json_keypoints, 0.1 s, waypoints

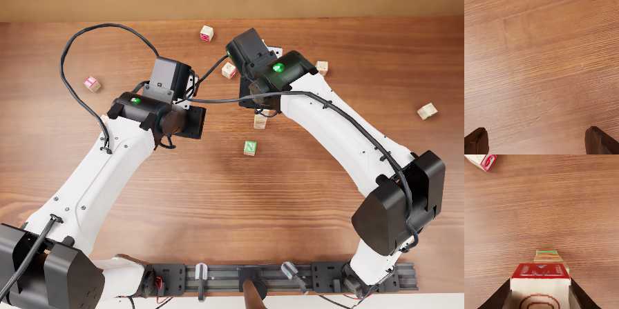R 408 -38 158, 42 -4 -91, -10 -99 0, 29. L 354 141 146, 40 -10 -91, -24 -97 0, 63. Camera 64 30 787, 30 1 -95, -1 -100 -1
{"right": {"points": [356.9, -33.0, 266.5, 410.2, -13.1, 158.0, 405.2, -62.4, 157.8]}, "left": {"points": [306.2, 153.2, 255.0, 344.1, 100.7, 145.8, 363.8, 181.6, 145.5]}}

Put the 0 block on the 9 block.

{"right": {"points": [356.7, -37.1, 254.9, 405.7, -25.9, 144.6, 402.6, -60.2, 145.1]}, "left": {"points": [306.6, 152.1, 255.7, 343.8, 99.7, 146.0, 364.1, 181.4, 146.1]}}
